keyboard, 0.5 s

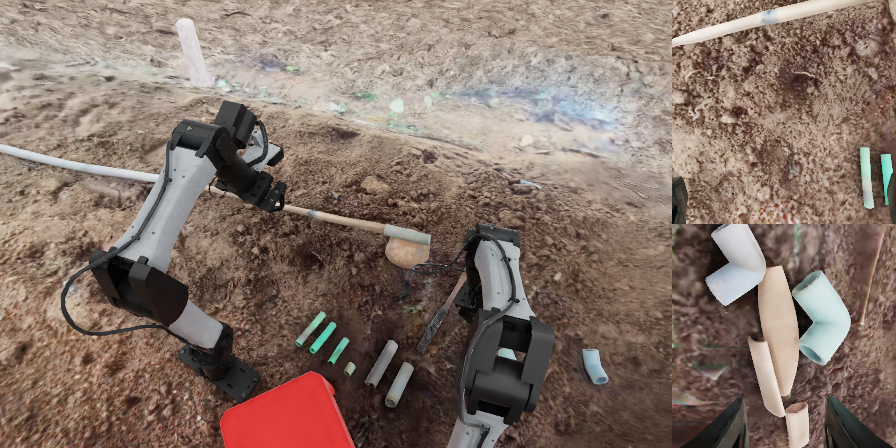R 325 763 381, 28 94 -22, 77 -35 -53, 40. L -162 584 598, 23 89 39, 86 1 -51, 98. Camera 1254, 0 75 66, 100 0 0

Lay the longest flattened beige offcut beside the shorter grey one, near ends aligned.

R> d4 f12 s1
